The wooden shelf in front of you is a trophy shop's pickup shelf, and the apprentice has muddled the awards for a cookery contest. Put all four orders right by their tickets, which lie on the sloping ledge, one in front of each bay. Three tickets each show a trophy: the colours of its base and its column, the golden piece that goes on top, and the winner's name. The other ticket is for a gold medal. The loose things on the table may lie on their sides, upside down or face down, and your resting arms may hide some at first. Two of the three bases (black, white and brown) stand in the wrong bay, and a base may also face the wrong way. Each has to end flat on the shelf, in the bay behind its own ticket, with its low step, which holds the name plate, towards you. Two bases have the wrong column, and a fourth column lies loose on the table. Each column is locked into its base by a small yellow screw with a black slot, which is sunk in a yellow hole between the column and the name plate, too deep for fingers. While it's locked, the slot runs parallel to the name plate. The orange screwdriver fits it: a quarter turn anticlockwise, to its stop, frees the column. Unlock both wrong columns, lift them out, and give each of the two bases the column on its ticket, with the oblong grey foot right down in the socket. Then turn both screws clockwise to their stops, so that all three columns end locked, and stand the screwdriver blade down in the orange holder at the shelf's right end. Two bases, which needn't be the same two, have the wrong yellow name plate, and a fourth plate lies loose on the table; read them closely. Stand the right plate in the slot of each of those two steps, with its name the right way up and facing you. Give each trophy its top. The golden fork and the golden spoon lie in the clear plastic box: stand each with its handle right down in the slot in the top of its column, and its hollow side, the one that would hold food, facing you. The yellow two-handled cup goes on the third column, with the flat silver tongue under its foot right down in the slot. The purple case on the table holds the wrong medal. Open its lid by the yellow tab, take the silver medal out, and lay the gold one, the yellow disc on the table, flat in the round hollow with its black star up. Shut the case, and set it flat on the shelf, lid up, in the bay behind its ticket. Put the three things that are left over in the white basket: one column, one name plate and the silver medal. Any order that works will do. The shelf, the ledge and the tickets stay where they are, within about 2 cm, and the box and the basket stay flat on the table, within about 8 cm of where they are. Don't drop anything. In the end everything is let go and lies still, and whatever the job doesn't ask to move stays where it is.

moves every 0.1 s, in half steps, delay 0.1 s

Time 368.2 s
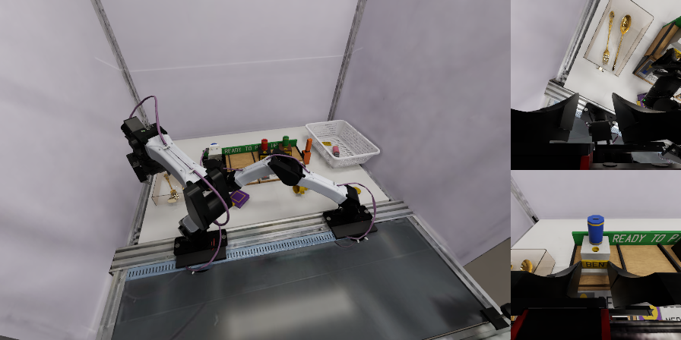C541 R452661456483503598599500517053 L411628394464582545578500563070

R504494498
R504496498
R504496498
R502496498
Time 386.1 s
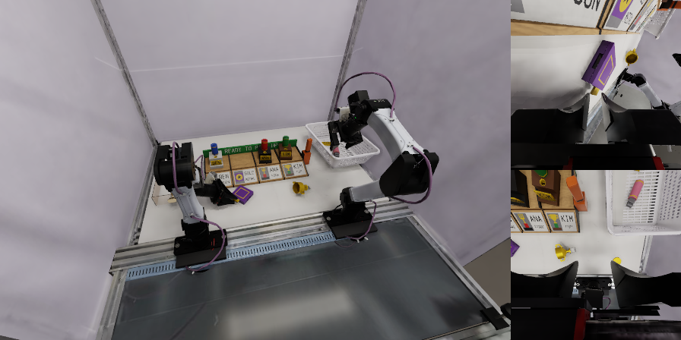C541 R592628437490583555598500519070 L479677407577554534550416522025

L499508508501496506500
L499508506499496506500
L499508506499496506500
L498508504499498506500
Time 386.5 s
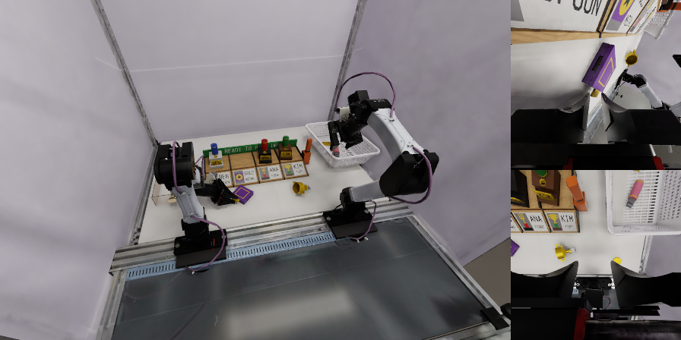C541 R592628437490583555598500519070 L479677407577555534550416522025

L498506504
L498506502
L498504500
hold
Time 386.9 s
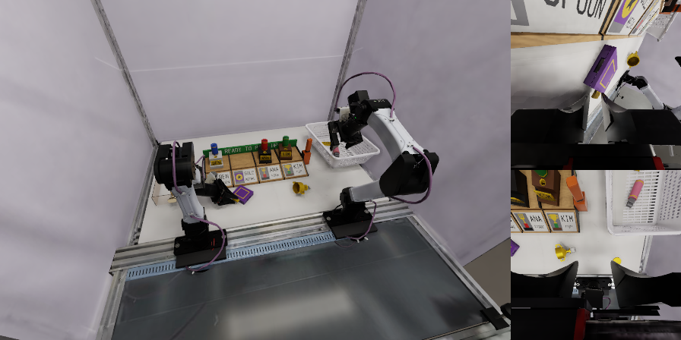C541 R592628437490583555598500519070 L479678408575557535552418523025

hold
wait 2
L500498500498498500500
hold
L500496500496496502500
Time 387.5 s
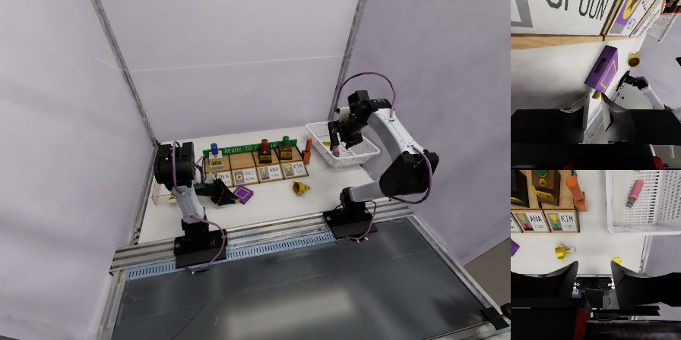C541 R592628437490583555598500519070 L479678408575557535552418524025

L502494500496496504500
L504490500497496508500
L504488500497496508500
L502488500497494508500
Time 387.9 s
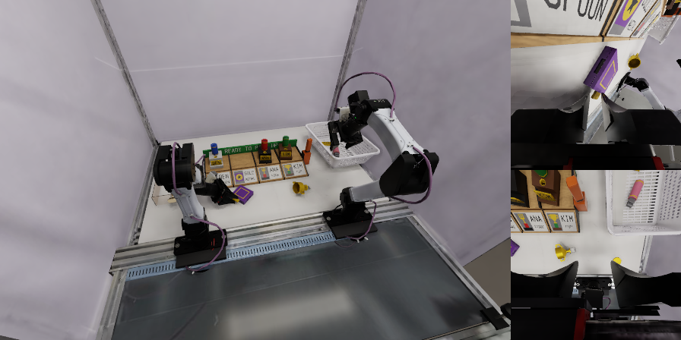C541 R592628437490583555598500519070 L479678408573559535553419525025

L502490502495494509500
L502488502495494509500
L502488502495494509500
L502484504495492509500
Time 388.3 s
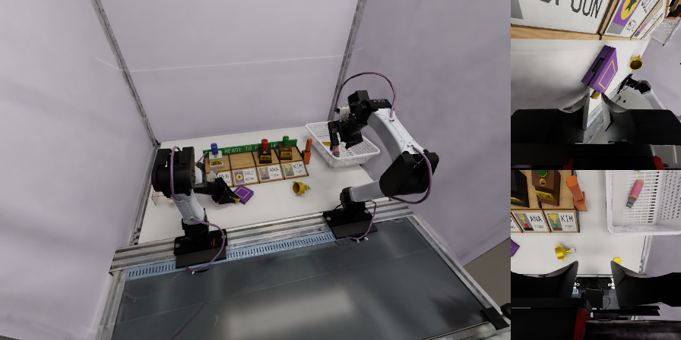C541 R592628437490583555598500519070 L479677408569563536557422527025

L503482508497492508500
L501480510495490511500
L501480512493490513500
L500474516492486519500
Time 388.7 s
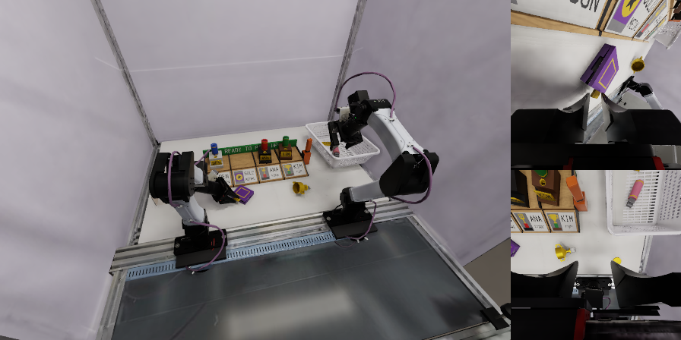C541 R592628437490583555598500519070 L480676407565567536560426531025

L498466520492484525500
L499458526495482529500
L499456528495478533500
L499458530493476533500
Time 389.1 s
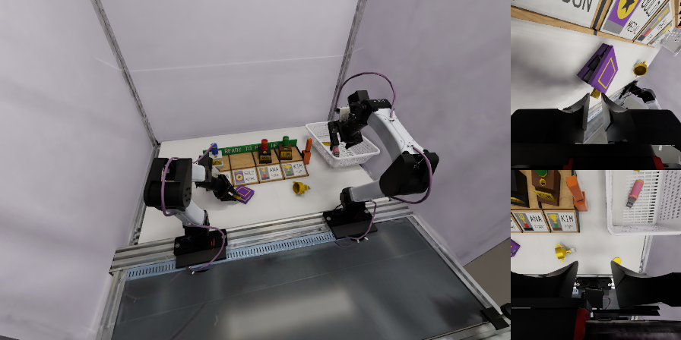C541 R592628437490583555598500519070 L481673408556575536566434535025

L497460530491476535500
L497460532491474535500
L497460534493474535500
L499466534493474535500
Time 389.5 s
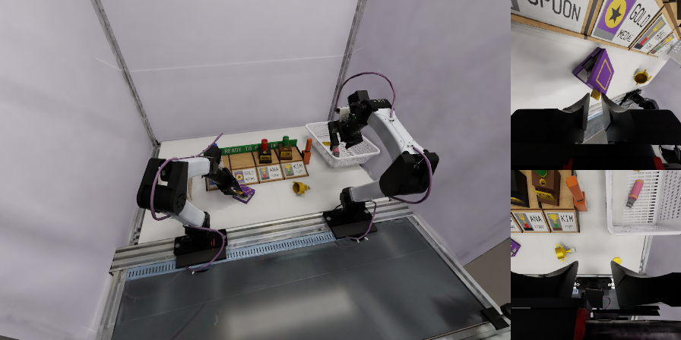C541 R592628437490583555598500519070 L483666412540584536574447542025

L497472532491474533500
L497474532493476533500
L499474532495476533500
L501476534495478531500
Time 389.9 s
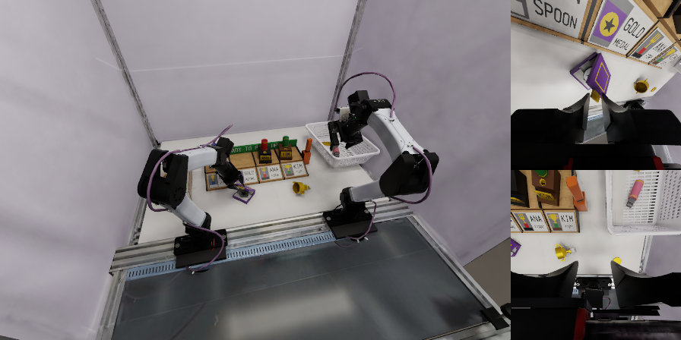C541 R592628437490583555598500519070 L485664414526590534577459549025

L501476534495478531500
L501478534495478531500
L501478532497480530500
L501480530497480530500
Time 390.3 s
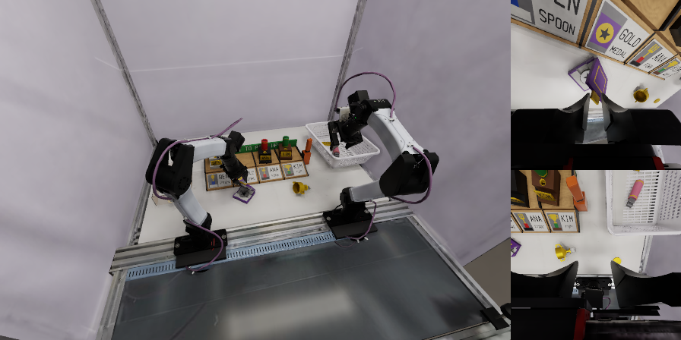C541 R592628437490583555598500519070 L487662419512594532578472555025

L499482528497480528500
L499484528497480528500
L499486526497482530500
L499486526497482530500
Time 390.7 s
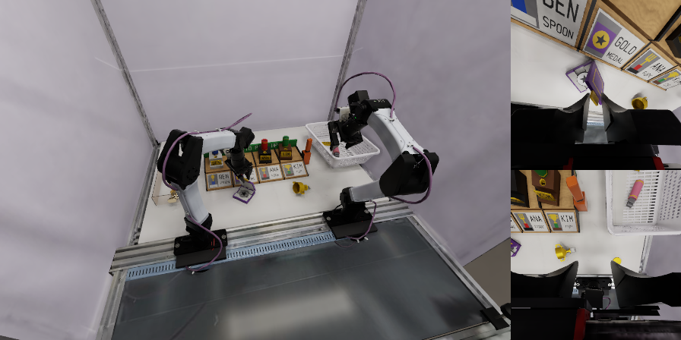C541 R592628437490583555598500519070 L490661422499596529578483561025

L498488524497482530500
L496488524499482530500
L494488523499484530500
L494490521499484530500
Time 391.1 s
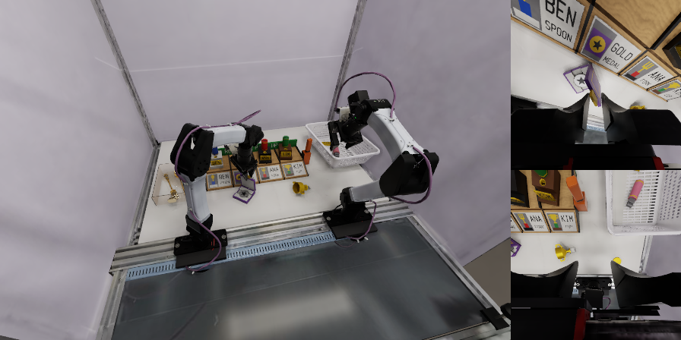C541 R592628437490583555598500519070 L493661426487596526576493565025

L492492521497484530500
L490492519497484530500
L490492519497486530500
L489492515497488528500
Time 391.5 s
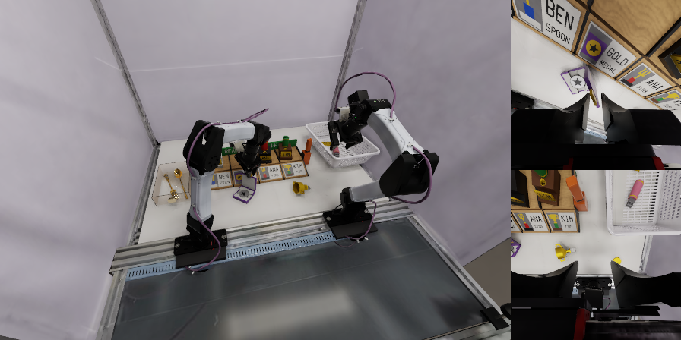C541 R592628437490583555598500519070 L495661430475594522572503570025

L489492513497490526500
L487492509494492525500
L487490507494496521500
L485490508494496519500
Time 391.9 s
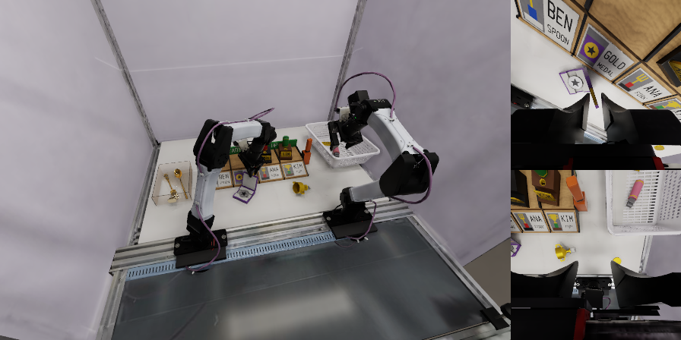C541 R592628437490583555598500519070 L497662432467593518569510572025

L483490508494498517500
L482488506496498517500
L482488506499498514500
L482488504501498512500
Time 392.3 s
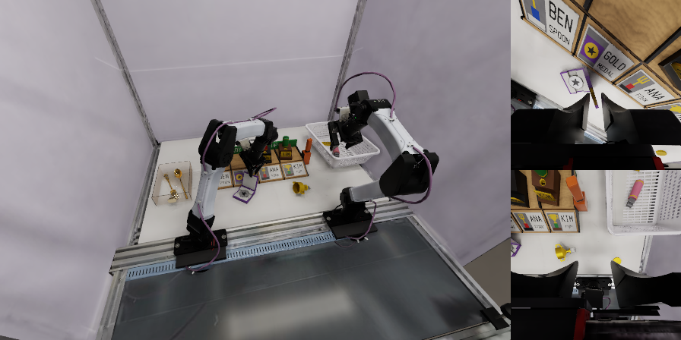C541 R592628437490583555598500519070 L497663432465592514569515571025

L482488506503498510500
L482488506503498510500
L482488506503498510500
L484488506503498510500
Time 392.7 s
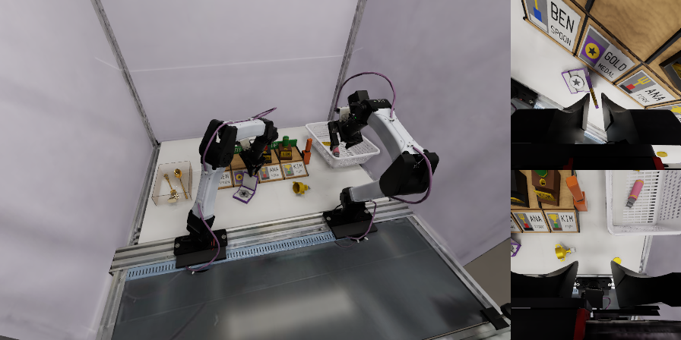C541 R592628437490583555598500519070 L497662433463592515568516572025

L488492503501500508500
L492498501
L496500498
hold
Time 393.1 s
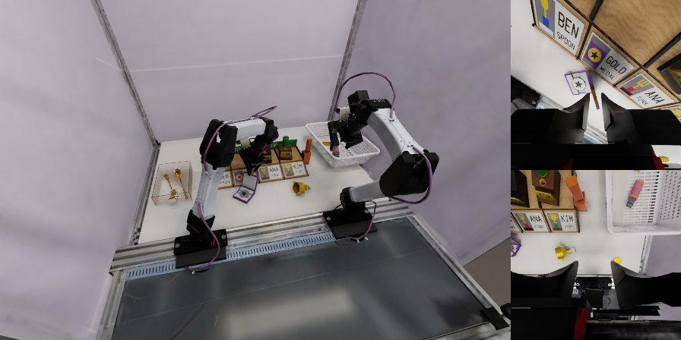C541 R592628437490583555598500519070 L495661433460590515567518572025

hold
hold
hold
R477504486498500498490 L509482493
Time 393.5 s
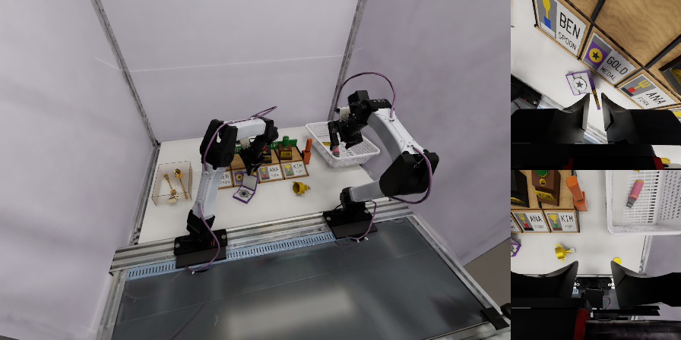C541 R592628437490583555598500519070 L495661433459590515567518572025

R453508474498500496490 L517462484496500500500
R416512458496494496492 L513446485498506496500
R400512447496492496500 L504444483499512492500
R386512441496484496500 L467442469495520488500
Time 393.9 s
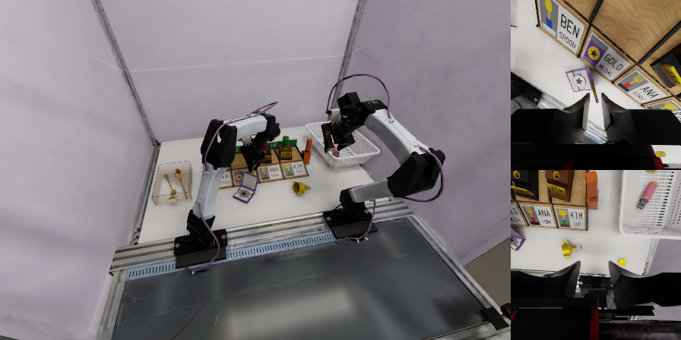C541 R581629433485584553596500528060 L497656433460590516568517572025

R377514438497476494500 L438426458496528480500
R376520446497454492500 L408404443495536472500
R377520456499436492500 L390394440497538466500
R387518479503424494500 L386398447503544466500
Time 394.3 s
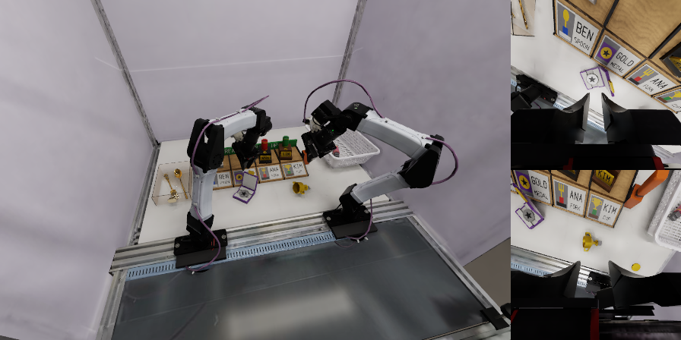C541 R560632422474586544586499552060 L487646427467593518575514564025

R389514491506410497500 L388408449505548469500
R389510491506398501500 L389432457514556481500
R385510491506392501500 L388450463523560490500
R382510487506386503500 L388476461528564501500
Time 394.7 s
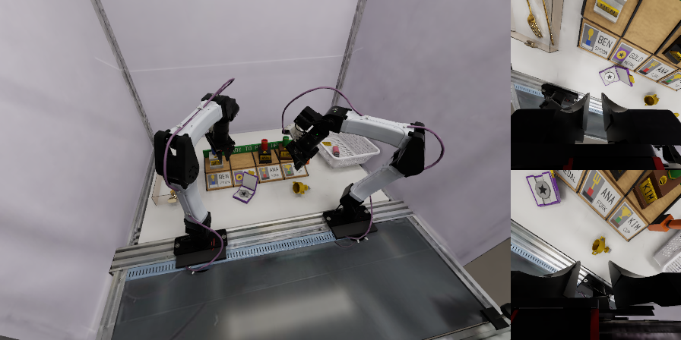C541 R546638419465589529559497580060 L465630420482595526585502553025

R378504486507384505500 L392488462535566507500
R378500486505382508500 L405496471537560508500
R380500484503382508500 L413498478537556510500
R383504479501380506500 L433496492535548509500
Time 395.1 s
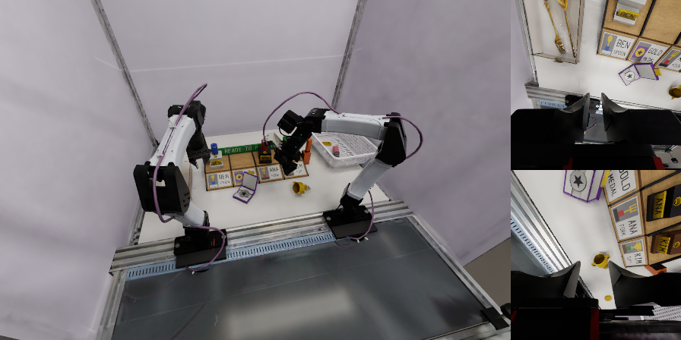C541 R531642418458590507512498599060 L446628409485590540593499537025

R391506474500380504500 L448496503531542509500
R397508470498382502500 L467496513527536505500
R404510465496384500500 L478498518522530504500
R405522473496396504500 L490498523520524502500
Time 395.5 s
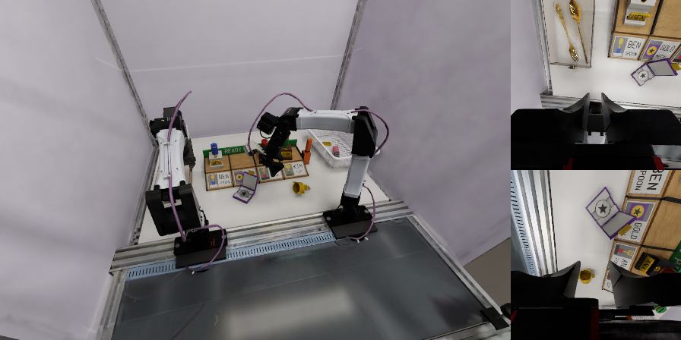C541 R513646418460590485461498592060 L435628404486586549596500527025

R406534479497406506500 L496498522518518502500
R422560487495424507500 L503496526516516500500
R433578494492438505500 L505496526516512500500
R451578493490452503500 L505496526514510499500
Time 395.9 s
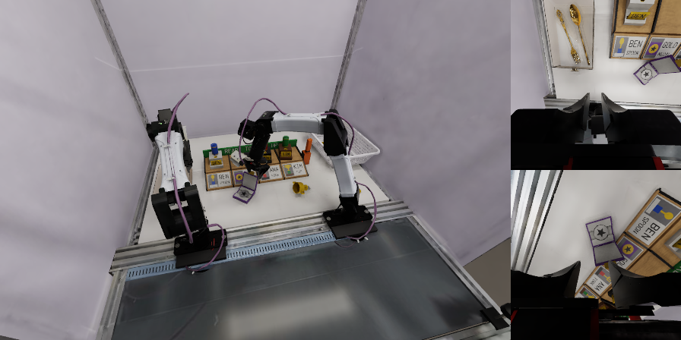C541 R497657419469590469425497566060 L433628404487585551597501522025

R455570494490460503500 L505496526514510499500
R463546494492470505500 L505496526514508499500
R469528493493478507500 L505496526514508499500
R481508490493486507500 L504496524514508499500
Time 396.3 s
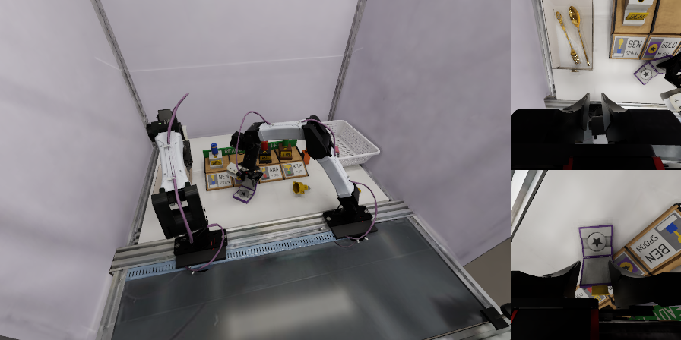C541 R492669420475590463416500555060 L434629405488584553598501521025

R487494489493490507500 L502494518512506499500
R489486489494492505500 L499494512508504499500
R491486489494494505500 L499496508
R493488489494496503500
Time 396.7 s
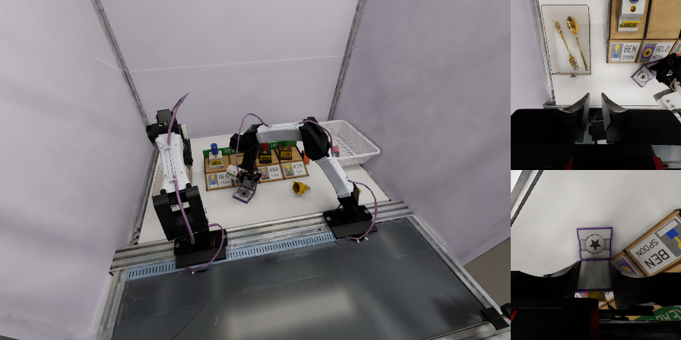C541 R491670421475589462415498553060 L434628407490581557598499518025

R497490486492496501500
R499492488494496501500
R501494490
R505498491
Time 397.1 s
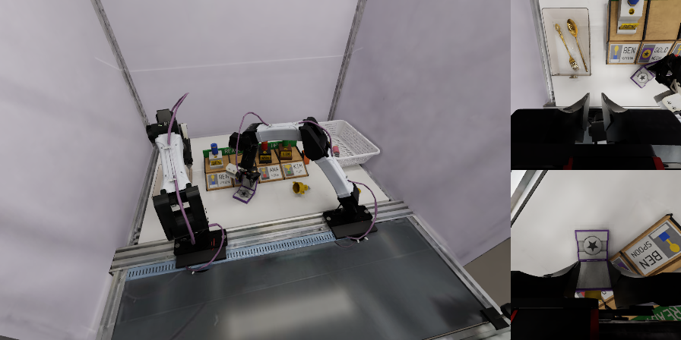C541 R489668420473588461414497551060 L434628407490581558598499518025

R505500493
R504500496
hold
hold
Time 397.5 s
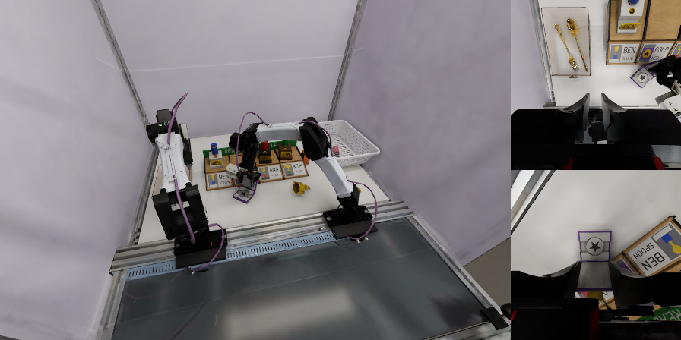C541 R490668419475588459414499551060 L434628407490581558598499518025

hold
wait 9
R489520493
R476538484502500502500
R476552478
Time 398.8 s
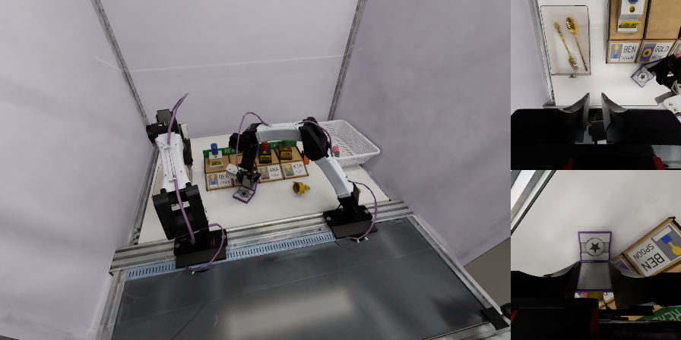C541 R489668419474588459414498550060 L434628407491582557598499518025

R477562474
R486560481500502498500
R489550489
R492534499
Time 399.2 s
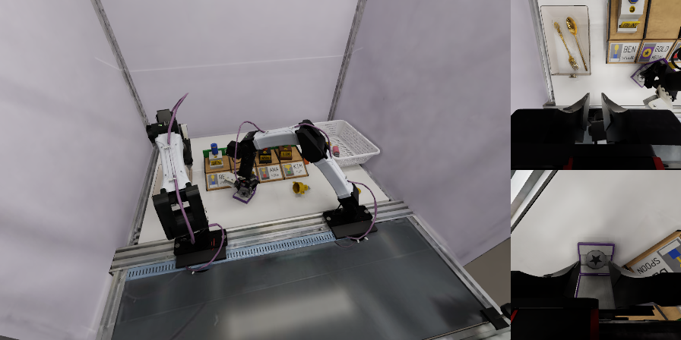C541 R487676413475588458413498548060 L434628407491582557598499518025

R494522503
R494514505
R496514502
R500514502
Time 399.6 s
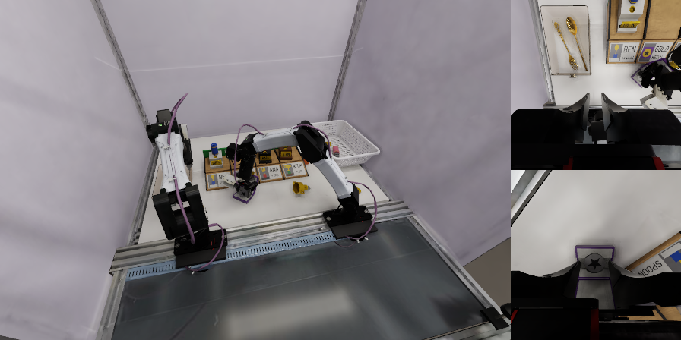C541 R486677413474587459413497549060 L434628407491582557598499518025

R500512502
R502510502
R500506502
hold
